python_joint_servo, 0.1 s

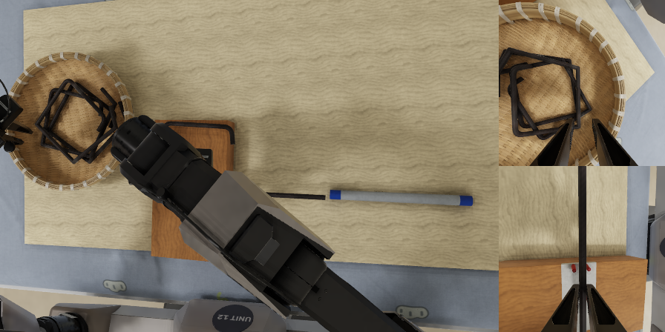R joints 54 136 -121 66 -4 146, 252 13 106, -19 9 -98, -98 5 20, 8. L joints 7 114 -98 60 4 139, 365 378 135, -12 11 -99, -73 67 17, 20. Camera 297 -206 736, 0 22 -98, -2 -97 -22
right.servo_j([0.934, 2.379, -2.106, 1.158, -0.065, 2.542])
right.gripper.move(0.008)
left.servo_j([0.117, 1.995, -1.709, 1.046, 0.069, 2.432])
left.gripper.move(0.020)

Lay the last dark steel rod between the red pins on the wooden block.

right.servo_j([0.936, 2.380, -2.096, 1.144, -0.070, 2.543])
right.gripper.move(0.000)
left.gripper.move(0.021)
